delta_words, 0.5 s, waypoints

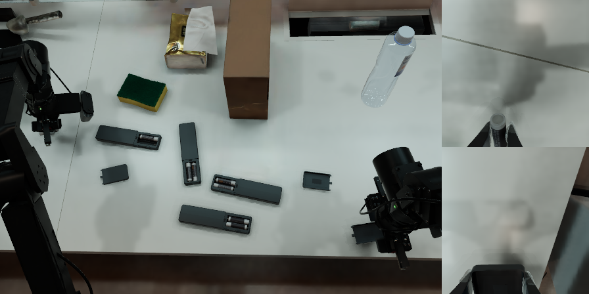R 259 825 204, -1 100 0, 10 0 -99, 37. L -446 833 455, -21 97 -7, 24 -2 -97, 9. Camera 864, -5 90 43, 100 6 0

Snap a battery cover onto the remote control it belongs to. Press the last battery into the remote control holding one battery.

R left 69 up 43 away 29 tipaway 12 ccw 50 tipleft 24 close 11 L right 145 up 42 near 20 cw 15 tipright 8 close 9
